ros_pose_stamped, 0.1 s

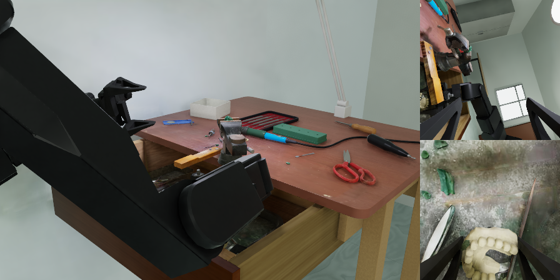R 470 -135 -130, 6 37 -93, 100 -8 3, 65. L 447 63 128, 54 -83 14, -22 2 97, 84. Camera -75 -667 352, 67 67 -33, 71 -71 0
right_pose: {position: {x: 0.4696, y: -0.1351, z: -0.1298}, orientation: {x: -0.720, y: -0.667, z: -0.150, w: 0.118}}
right_gripper: {position: 0.0654}
left_pose: {position: {x: 0.4468, y: 0.0630, z: 0.1276}, orientation: {x: 0.645, y: 0.127, z: 0.277, w: 0.701}}
left_gripper: {position: 0.0835}

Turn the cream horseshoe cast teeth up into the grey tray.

right_pose: {position: {x: 0.4696, y: -0.1352, z: -0.1298}, orientation: {x: -0.720, y: -0.667, z: -0.151, w: 0.118}}
right_gripper: {position: 0.0298}
left_pose: {position: {x: 0.4468, y: 0.0633, z: 0.1274}, orientation: {x: 0.645, y: 0.127, z: 0.277, w: 0.701}}
left_gripper: {position: 0.0852}
